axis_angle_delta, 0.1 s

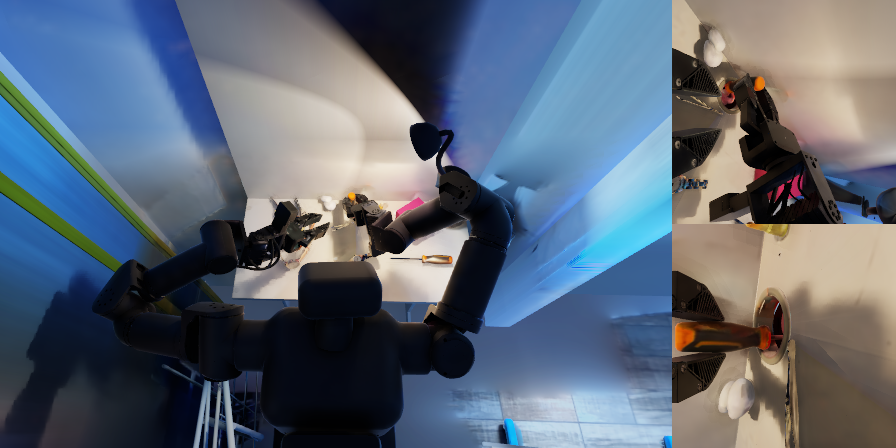R 546 -48 57, 74 30 -60, -37 93 0, 30. L 398 44 166, 58 -64 -50, -74 -67 0, 29. Camera -144 -11 1173, 47 1 -88, 2 -100 0

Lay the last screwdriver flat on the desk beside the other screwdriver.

right position: 0.1 0.1 1.5; rotation: -0.07 -0.15 0.99 0.2; gripper: 1.9
left position: 0.0 0.0 0.0; rotation: 0.57 0.37 0.74 0.1
